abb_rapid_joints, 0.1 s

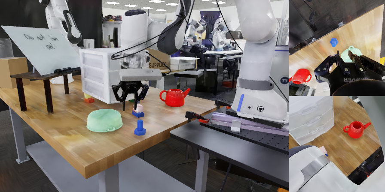R joints 11 23 44 -135 -51 146 120, 293 415 114, 18 -6 -98, 43 90 3, 42. Camera -297 891 367, 70 -66 -27, -69 -73 0
MoveAbsJ [10.6,23.5,44.1,-134.9,-50.6,145.8,120.3], vmax, fine, tool0;
g_MoveTo 41.6;

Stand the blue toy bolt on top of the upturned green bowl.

MoveAbsJ [-2.8,18.7,54.6,-141.0,-32.4,149.0,106.0], vmax, fine, tool0;
g_MoveTo 42.1;
